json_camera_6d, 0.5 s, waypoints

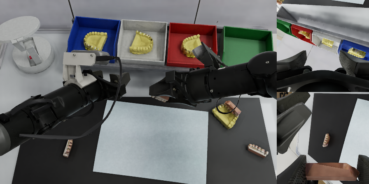R 52 3 635, -79 16 59, 61 27 75, 51. L -62 -37 680, 53 -36 77, -84 -9 54, 75. Camera 770, -1 -48 -88
{"right": {"position": [0.052, 0.003, 0.635], "rotation": [0.043, -0.948, 0.315, 0.607, 0.275, 0.746], "gripper": 0.051}, "left": {"position": [-0.062, -0.037, 0.680], "rotation": [0.124, 0.928, 0.351, -0.837, -0.092, 0.539], "gripper": 0.075}}

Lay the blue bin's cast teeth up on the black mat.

{"right": {"position": [0.046, -0.007, 0.626], "rotation": [-0.502, -0.794, -0.343, 0.424, -0.572, 0.703], "gripper": 0.040}, "left": {"position": [-0.105, -0.105, 0.731], "rotation": [0.012, 0.942, 0.337, -0.970, -0.071, 0.232], "gripper": 0.075}}
